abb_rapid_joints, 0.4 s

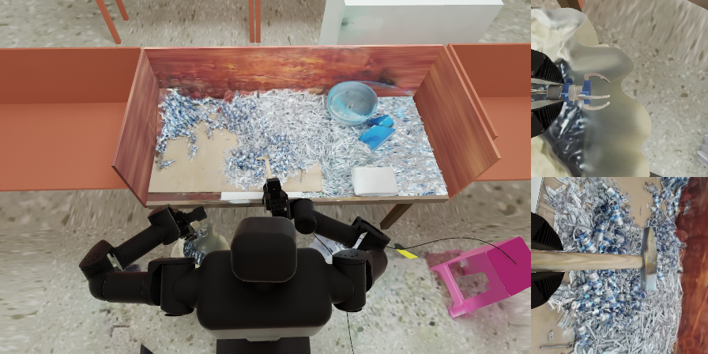R joints -35 -36 57 -130 -80 33 -78, 459 -43 109, 85 10 -52, 15 -99 6, 22. L joints -21 69 -50 -118 14 56 -40, 329 317 -122, 6 -17 -98, -92 -38 0, 18. Camera -160 10 1251, 50 -2 -87, -3 -100 1
T_ROB_R: MoveAbsJ [-35.2,-36.2,57.3,-130.0,-80.2,32.9,-77.7], vmax, fine, tool0;
T_ROB_R: g_MoveTo 22.0;
T_ROB_L: MoveAbsJ [-21.2,69.2,-50.2,-118.1,14.0,55.6,-39.9], vmax, fine, tool0;
T_ROB_L: g_MoveTo 17.9;

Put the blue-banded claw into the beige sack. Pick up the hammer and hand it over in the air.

T_ROB_R: MoveAbsJ [-29.8,-26.8,59.8,-126.2,-66.0,30.0,-80.5], vmax, fine, tool0;
T_ROB_R: g_MoveTo 0.0;
T_ROB_L: MoveAbsJ [-18.4,64.0,-52.5,-105.3,9.9,46.1,-38.1], vmax, fine, tool0;
T_ROB_L: g_MoveTo 0.0;
